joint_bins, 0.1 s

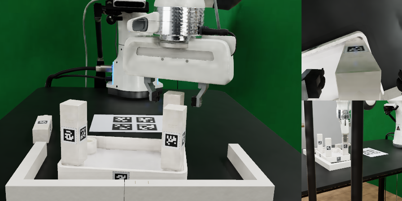R joints 32 21 -28 -132 18 151 65, 524 27 125, -1 2 -100, 52 85 1, 67. Camera 1151 -107 276, -96 14 -24, 13 99 3

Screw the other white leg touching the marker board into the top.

129 128 127 128 127 128 130 217
